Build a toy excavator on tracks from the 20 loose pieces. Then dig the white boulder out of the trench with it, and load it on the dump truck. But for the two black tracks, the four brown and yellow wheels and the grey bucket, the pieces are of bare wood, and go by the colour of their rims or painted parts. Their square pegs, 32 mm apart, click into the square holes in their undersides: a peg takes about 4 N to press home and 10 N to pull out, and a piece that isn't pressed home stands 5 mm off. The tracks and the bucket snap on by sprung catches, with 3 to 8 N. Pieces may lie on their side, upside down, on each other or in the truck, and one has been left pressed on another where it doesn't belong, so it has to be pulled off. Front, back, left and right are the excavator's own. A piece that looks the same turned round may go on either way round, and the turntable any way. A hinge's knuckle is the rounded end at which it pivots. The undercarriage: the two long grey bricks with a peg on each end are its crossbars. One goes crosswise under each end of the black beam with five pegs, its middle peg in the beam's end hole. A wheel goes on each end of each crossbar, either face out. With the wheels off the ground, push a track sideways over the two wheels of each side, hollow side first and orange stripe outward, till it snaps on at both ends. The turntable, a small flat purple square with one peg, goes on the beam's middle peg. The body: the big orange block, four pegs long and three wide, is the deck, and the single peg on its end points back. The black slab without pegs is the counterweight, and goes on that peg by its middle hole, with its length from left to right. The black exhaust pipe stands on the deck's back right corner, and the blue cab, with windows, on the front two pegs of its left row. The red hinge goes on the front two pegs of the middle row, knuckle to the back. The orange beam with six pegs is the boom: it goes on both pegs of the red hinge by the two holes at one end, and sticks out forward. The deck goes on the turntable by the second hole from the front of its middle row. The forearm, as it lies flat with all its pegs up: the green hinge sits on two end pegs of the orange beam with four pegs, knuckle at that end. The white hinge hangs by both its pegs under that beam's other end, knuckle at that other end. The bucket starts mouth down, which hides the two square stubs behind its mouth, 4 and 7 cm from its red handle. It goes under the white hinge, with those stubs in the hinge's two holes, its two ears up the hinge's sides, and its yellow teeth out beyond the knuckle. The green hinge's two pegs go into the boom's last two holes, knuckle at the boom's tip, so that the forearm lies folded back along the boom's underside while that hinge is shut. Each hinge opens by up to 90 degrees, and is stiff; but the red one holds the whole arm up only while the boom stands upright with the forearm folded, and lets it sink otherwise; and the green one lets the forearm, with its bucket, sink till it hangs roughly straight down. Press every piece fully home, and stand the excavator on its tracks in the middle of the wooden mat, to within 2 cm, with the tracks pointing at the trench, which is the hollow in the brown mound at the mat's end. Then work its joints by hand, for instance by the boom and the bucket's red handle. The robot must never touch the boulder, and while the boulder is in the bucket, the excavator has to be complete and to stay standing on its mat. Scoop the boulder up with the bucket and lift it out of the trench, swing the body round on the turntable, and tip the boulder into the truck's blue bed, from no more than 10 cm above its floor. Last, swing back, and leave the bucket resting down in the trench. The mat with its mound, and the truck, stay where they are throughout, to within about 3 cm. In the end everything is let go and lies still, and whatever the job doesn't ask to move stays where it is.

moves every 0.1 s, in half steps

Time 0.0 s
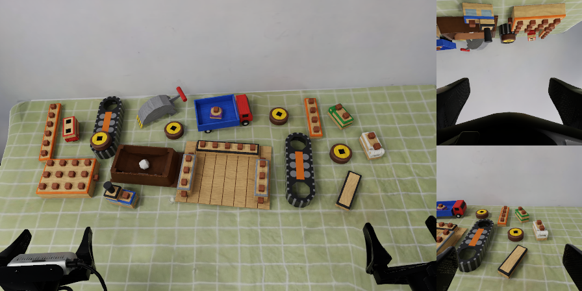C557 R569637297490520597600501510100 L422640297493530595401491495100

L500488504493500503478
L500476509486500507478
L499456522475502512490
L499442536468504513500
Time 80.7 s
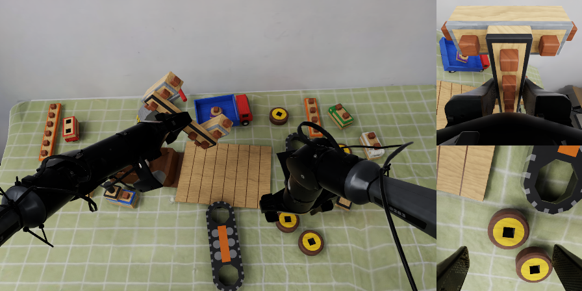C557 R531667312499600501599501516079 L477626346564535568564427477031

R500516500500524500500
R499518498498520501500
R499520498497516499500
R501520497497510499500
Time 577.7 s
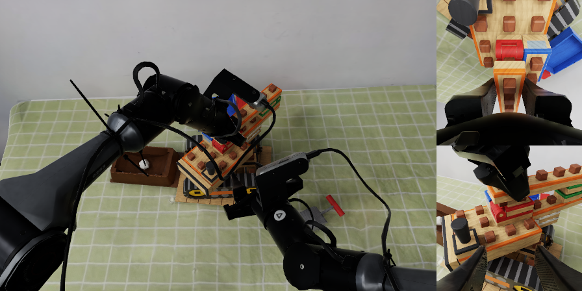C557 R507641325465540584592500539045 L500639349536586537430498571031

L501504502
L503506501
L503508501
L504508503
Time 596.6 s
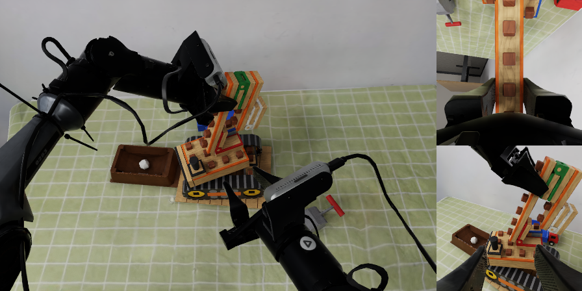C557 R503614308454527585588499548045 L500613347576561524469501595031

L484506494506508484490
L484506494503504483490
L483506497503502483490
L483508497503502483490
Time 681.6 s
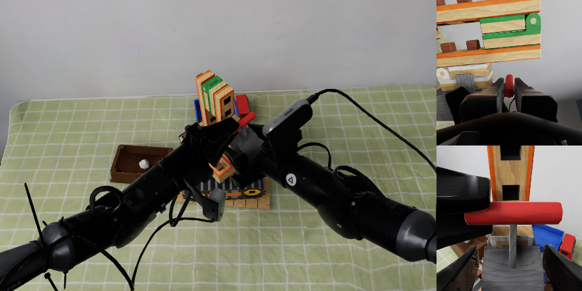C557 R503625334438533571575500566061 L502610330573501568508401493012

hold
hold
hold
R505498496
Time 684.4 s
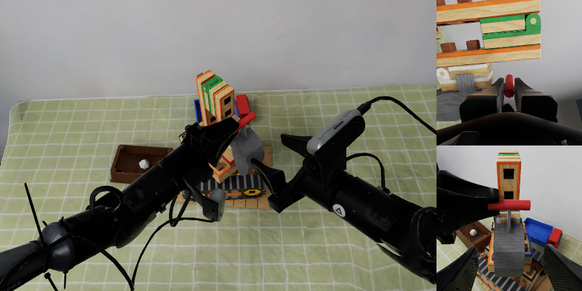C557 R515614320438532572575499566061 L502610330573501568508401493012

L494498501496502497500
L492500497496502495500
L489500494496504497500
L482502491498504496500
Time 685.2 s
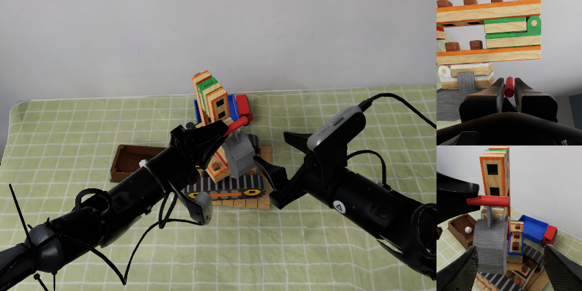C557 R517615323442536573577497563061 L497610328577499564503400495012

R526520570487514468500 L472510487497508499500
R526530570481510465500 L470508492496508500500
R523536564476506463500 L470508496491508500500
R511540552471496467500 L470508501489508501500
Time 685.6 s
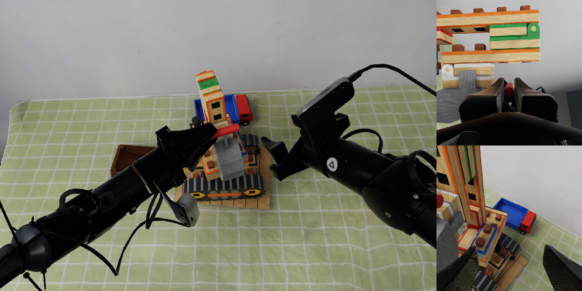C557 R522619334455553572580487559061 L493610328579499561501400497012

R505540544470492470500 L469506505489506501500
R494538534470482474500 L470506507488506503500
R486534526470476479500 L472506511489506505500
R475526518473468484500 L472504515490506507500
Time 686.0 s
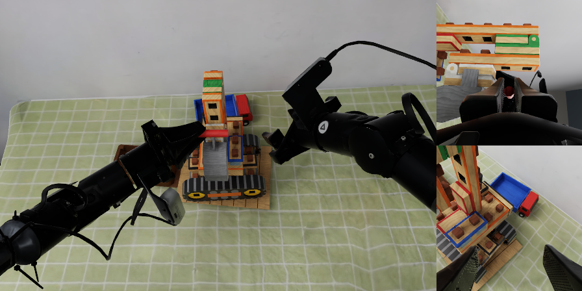C557 R522624340459570558572486568061 L488610329582502558501400502012

R468522513473464490500 L473504517490506507500
R462514509479460497500 L475504518491508509500
R459508506481458502500 L477504522491508509500
R458498504486456507500 L478504524493506510500
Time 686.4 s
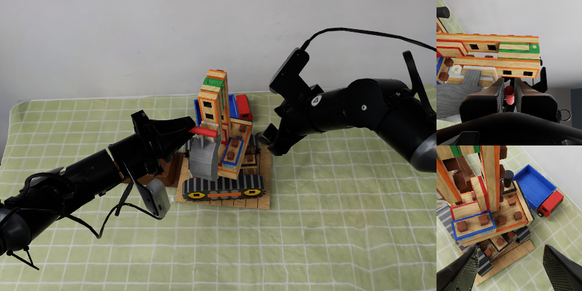C557 R517626342451578540556493583061 L484610331584508554505400507012

R457492502489454510500 L479504525493506510500
R459486502493454512500 L480504527494506511500
R458482500496454515500 L480504529494506511500
R461478501500456518500 L484504532495506513500
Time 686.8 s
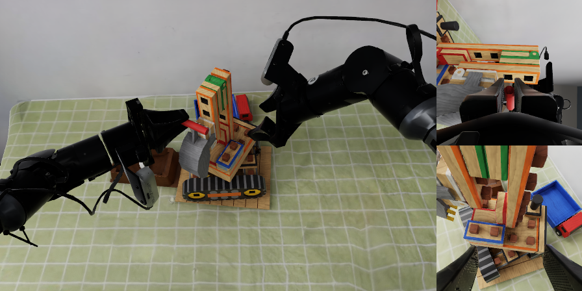C557 R512624342439576524535499594061 L481610335586513550510401509012

R462476500500456520500 L484506532497506512500
R469476499502462519500 L485506534498504514500
R473478499504468518500 L485508534500504515500
R481486498503480512500 L488508536500504515500
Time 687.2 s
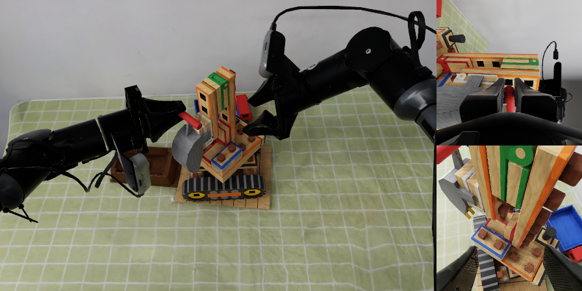C557 R508620343429570513517499599061 L480610340587518546516402509012

R487492500502488508500 L488508536503504516500
R489496501500494504500 L491508537503504516500
R491498500498496505500 L492510539506504517500
R492498502 L495510537508506516500
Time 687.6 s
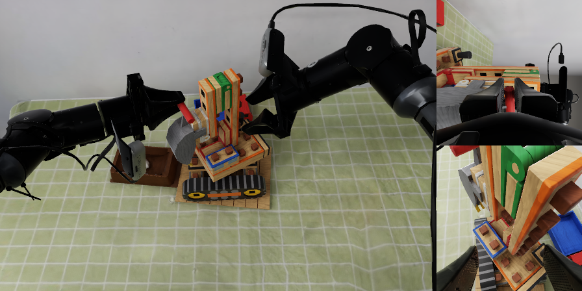C557 R508620343428569511514499599061 L479609345588522543522403505012

R492500502 L497510537508506516500
R494500501 L497510526505504511500
L498510523505502511500
L499510522505502511500
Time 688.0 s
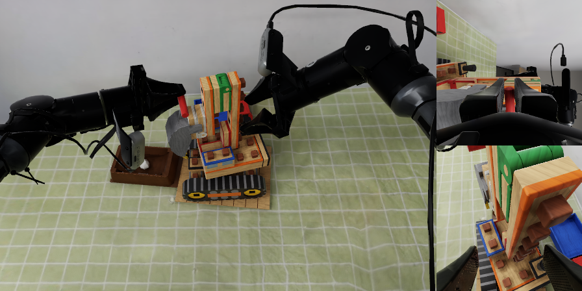C557 R507620343427567510513500599061 L479609349588525541527404501012

L502510523507504510500
L501510517506502508500
L501510517506502508500
L503508516506504508500
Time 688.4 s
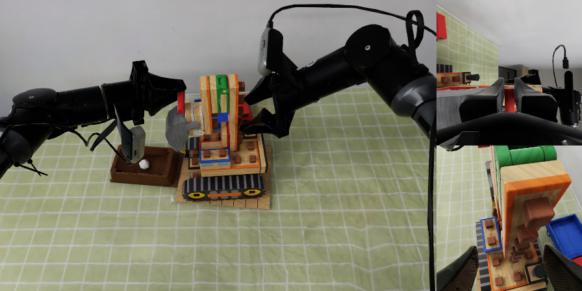C557 R507620343427567510513500599061 L479610351588526540529404498012

L505508515506504508500
L506508513506504508500
L506508508505502506500
L504508505503502505500
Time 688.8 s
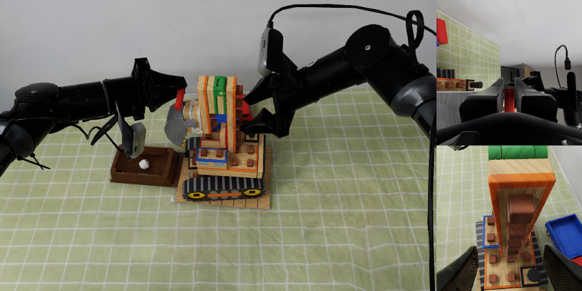C557 R507620343427567510513500599061 L479610353588527540531405495012

L504508503
L504508503
L505506502
L504506503
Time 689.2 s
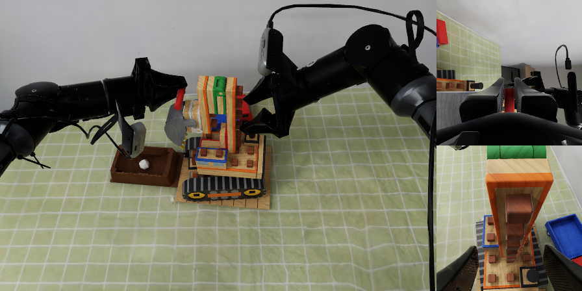C557 R507620343427567510513500599061 L480610353588527539532405495012

L503506501
L503506501
L503506501
L503506501
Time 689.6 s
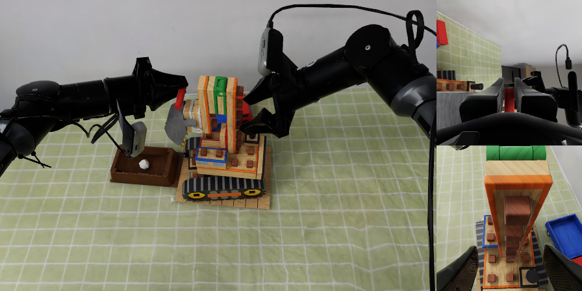C557 R507620343427567510513500599062 L480610353588528539532406494012

L500506500
L500506500
L500506500
L500504500
L500504500
L500504500
L499504498
L499504498
hold
L502504499
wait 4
R502502499502500504500
R505504497501500506500
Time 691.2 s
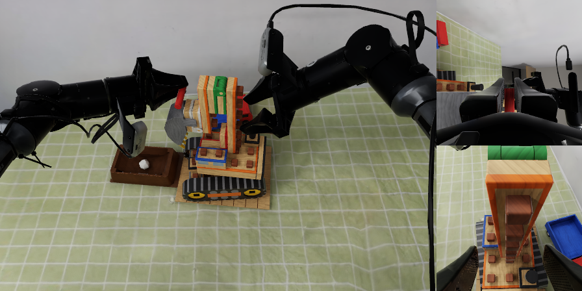C557 R507620343426567510513500599062 L480610354587528540533406494012

R507504497502502508500
R507500497502502508500
R504496498503502505500
R501490502504504503500
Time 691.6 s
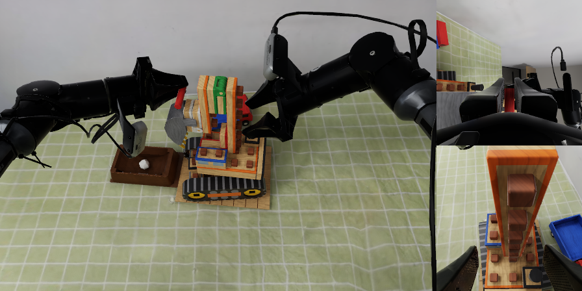C557 R508622342424564508512502599062 L480610354587528540533406494012

R486502504
R476512505
R471516505
R475514503
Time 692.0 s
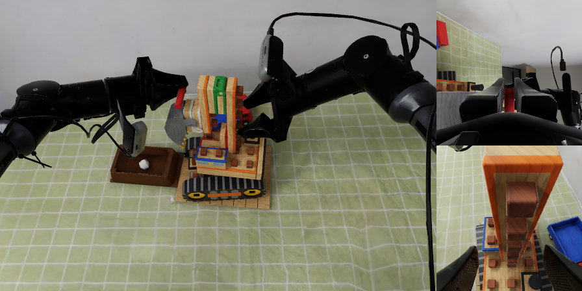C557 R505623343424564510513500599062 L480610354587528540533406494012

R478518506
R480518505
R482518504
R482518504
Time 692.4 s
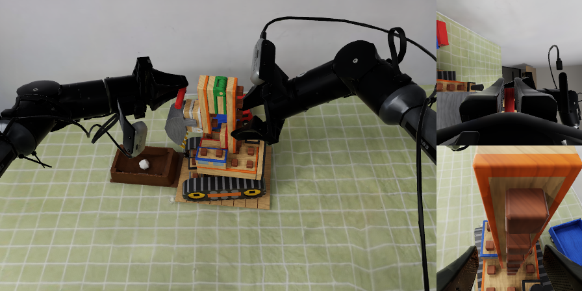C557 R503625343424564510514500599062 L480610354587528540533406494012

R486514504
R486514504
R486514502
R486514502
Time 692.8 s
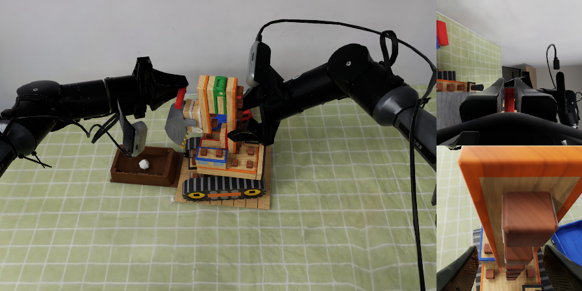C557 R501626343424564510514500599062 L480610354587528540533406494012

R489510501
R494508501
R496506502
R496506502
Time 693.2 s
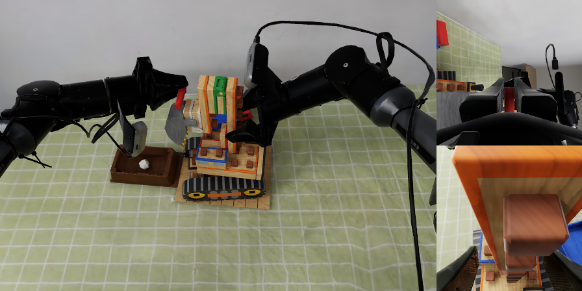C557 R500627344424564510514500599062 L480610354587528540533406494012

R496506502
R496504502
hold
hold
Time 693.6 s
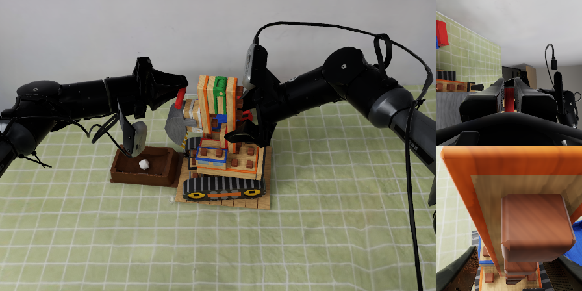C557 R500627344424564511514500599062 L480610354587528540533406494012

R500500500500500500495
R500500500500500500495
R500500500500500500494
R500500500500500500494
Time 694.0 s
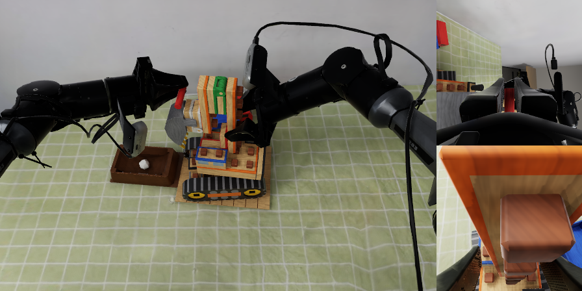C557 R500627344424564511514500599055 L480610354587528540533406494012

R500500500500500500494
R500500500500500500494
R500500500500500500494
R500500500500500500494
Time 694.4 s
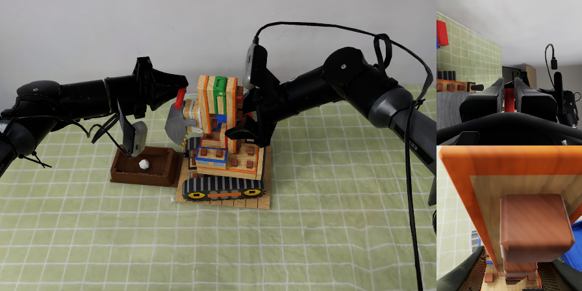C557 R500627344424564511514500599046 L480610354587528540533406494012

R500500500500500500494
R500500500500500500494
R500500500500500500494
R500500500500500500494
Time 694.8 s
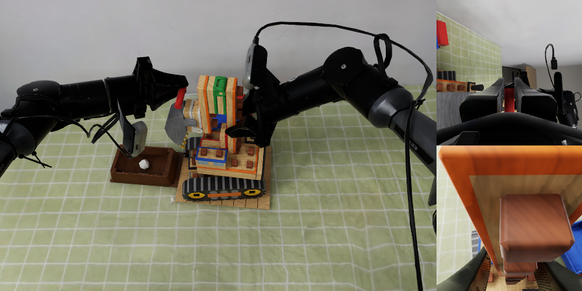C557 R500627344424564511514500599037 L480610354587528540533406494012

R500500500500500500494
R500500500500500500494
R500500500500500500494
R499500498500500500494
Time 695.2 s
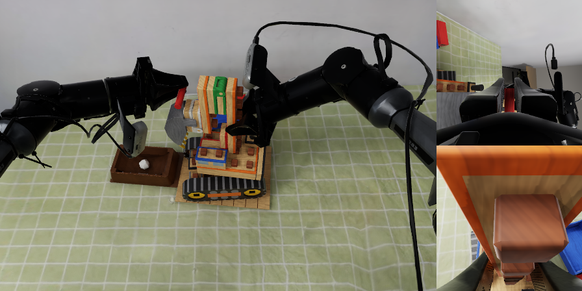C557 R500627344424564511515500599031 L480610354587528540533406494012

R499500498500498500494
R499500498500498500495
R499500498500498500507
hold
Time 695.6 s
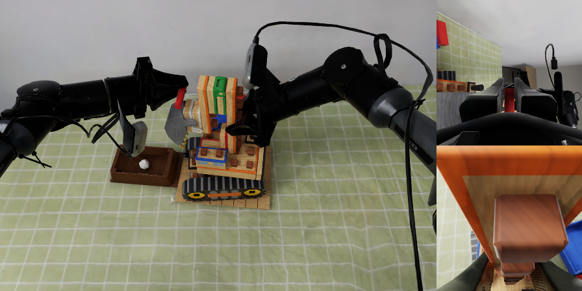C557 R500627344424564511515500599031 L480610354587528540533406494012

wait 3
L500500500
hold
L500498500500500500514
L500498500500500500513
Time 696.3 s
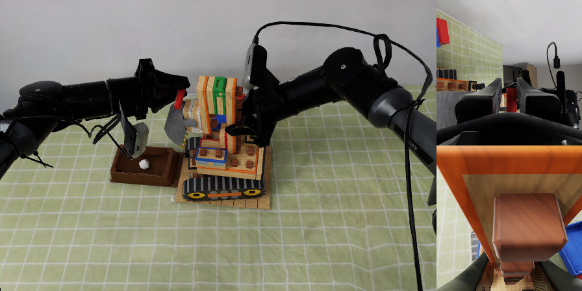C557 R500627344424564511514499599031 L481612353588529538534406495021

L498494501502498499506
L494482505
L494482505
L494482505
L479478497
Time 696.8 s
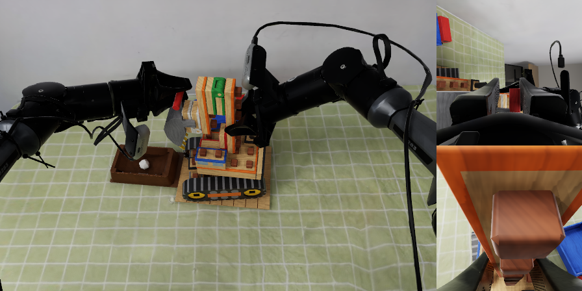C557 R499627344424564511514499599031 L481612353587530538534406495024

L463474491
L464458504502486490500
L471442518502478486500
L481430535499470478514
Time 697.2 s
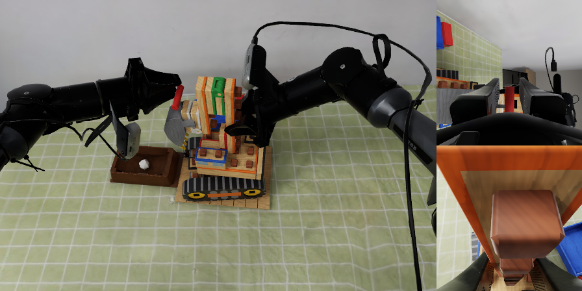C557 R499627344424564511514499599031 L476609354586527544531405498028

L485420549498462472514
L486418555496460469507
L490414553498460468500
L489414547497462466500
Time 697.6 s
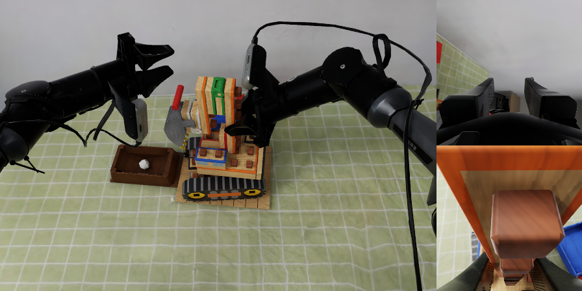C557 R499627344424564511514499599031 L474601363577519561518402508038

L487414543495462465500
L485418538494464463500
L480420533494464463500
L478426528491466462500
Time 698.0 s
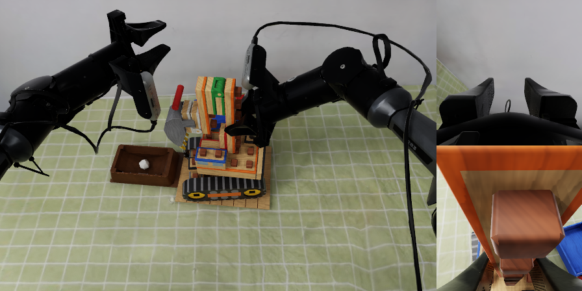C557 R499627344424564511514499599031 L472593369565511575499401516038

L477428526490468460500
L476432520490468460500
L477436517490470460500
L475442512488470459500
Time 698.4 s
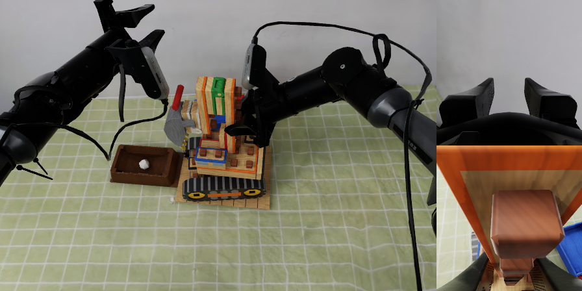C557 R499627344424564511514499599031 L469588374552508585477405522038

L476446509488472459500
L476450505485474458500
L477454502485474458500
L479458497485474458500
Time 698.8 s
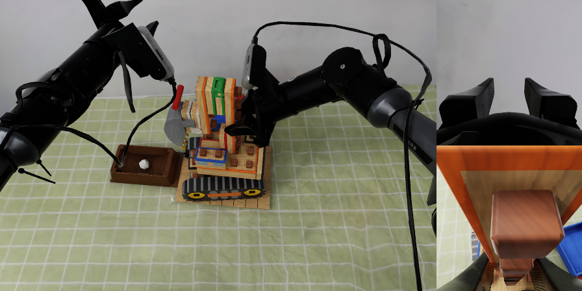C557 R499627344424564511514499599031 L465586375539509592456415527038

L480464496483476459500
L483468492483478459500
L484472490483478459500
L486476484481478458500
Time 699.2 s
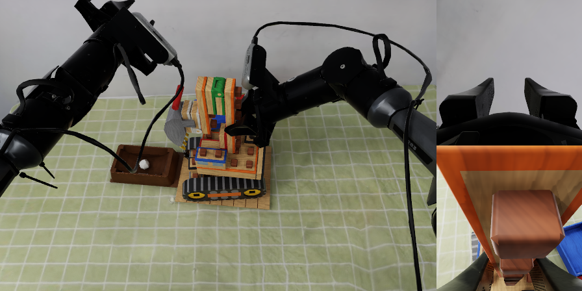C557 R499627344424564511514499599031 L463587375528516595437429530038

L490480483481480458500
L493484479479480459500
L495486476479480459500
L498490472477482460500
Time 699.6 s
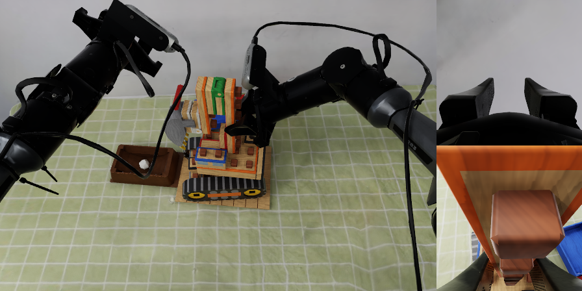C557 R499627344424564511514500599031 L462590372520526594421447531038

L502492471477482460500
L506496466475484461500
L510498464475484461500
L512500459475486461500
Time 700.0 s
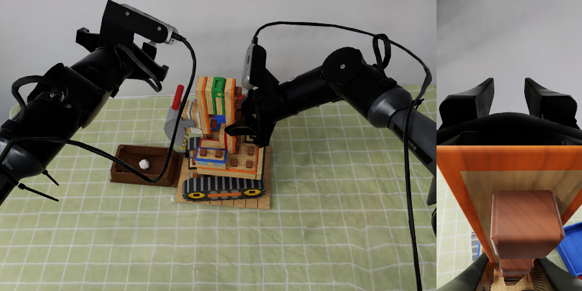C557 R499627344424564511514500599031 L463595367516540590410468530038

L515500457473486462500
L520502453472486464500
L523502450471488465500
L527504443471488465500
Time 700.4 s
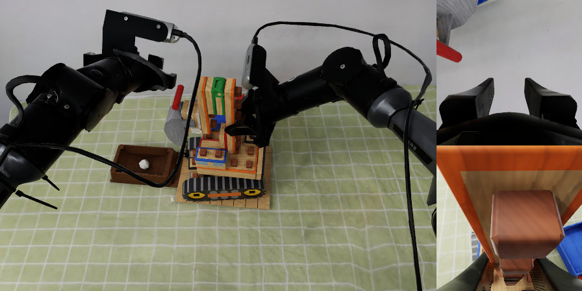C557 R499627344424564511514500599031 L465600360516552584405487527038

L530504442469490466500
L532502436469490466500
L533500438470492470500
L525490453480494476500
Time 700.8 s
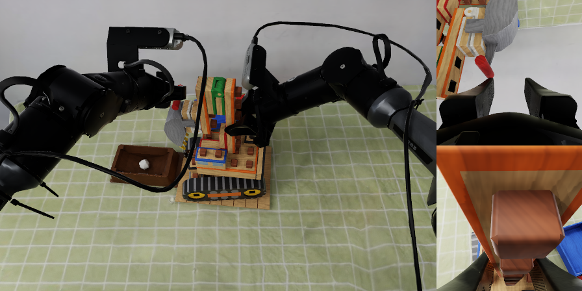C557 R499627344424564511514500599031 L470606349521568571402508520038

L522486461484496481500
L520484467488496484500
L518482467488496484500
L518480472491498485500
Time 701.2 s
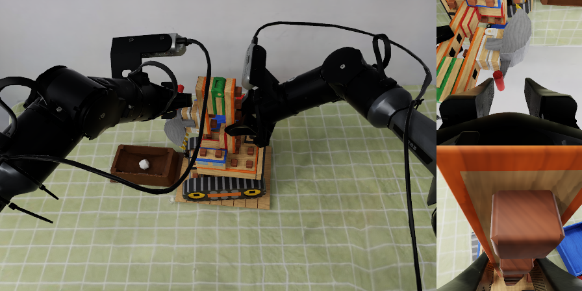C557 R499627344424564511514500599031 L473608343523574563403516517038

L516478477494498487500
L511474486499498489500
L511476490502498490500
L512478492502500490500
